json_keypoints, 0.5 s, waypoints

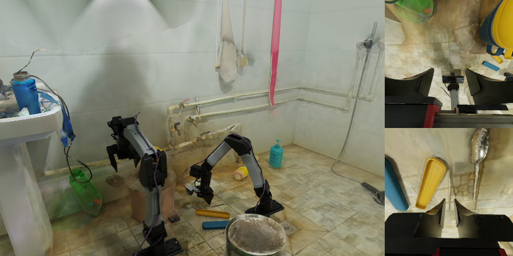R 278 -117 47, 0 15 -99, 99 -15 -2, 23. L 274 353 402, 46 -1 -89, 0 -100 1, 87. Camera -817 584 958, 83 -45 -32, -48 -88 0
{"right": {"points": [277.2, -135.6, 165.2, 256.4, -114.1, 47.0, 298.7, -120.6, 46.2]}, "left": {"points": [218.8, 354.6, 508.3, 273.7, 299.7, 402.3, 273.7, 406.7, 401.0]}}

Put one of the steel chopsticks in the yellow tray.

{"right": {"points": [274.6, -138.2, 125.3, 255.6, -118.5, 6.4, 298.6, -125.2, 6.4]}, "left": {"points": [218.7, 354.6, 508.4, 273.6, 299.7, 402.4, 273.6, 406.7, 401.0]}}
